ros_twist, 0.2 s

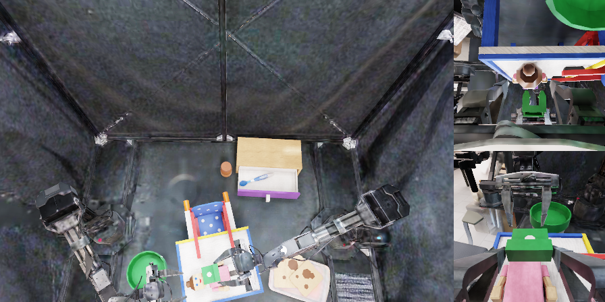R -172 4 257, -24 90 -37, 97 26 -1, 52. L -211 126 200, 20 -84 -51, 97 23 1, 64. Camera -231 -23 1260, 43 1 -90, 2 -100 0

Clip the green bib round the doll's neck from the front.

right_twist: {linear: {x: -0.015, y: -0.010, z: -0.016}, angular: {x: 0.00, y: 0.00, z: 0.00}}
right_gripper: {position: 0.012}
left_twist: {linear: {x: 0.000, y: 0.000, z: 0.000}, angular: {x: 0.00, y: 0.00, z: 0.00}}
left_gripper: {position: 0.065}
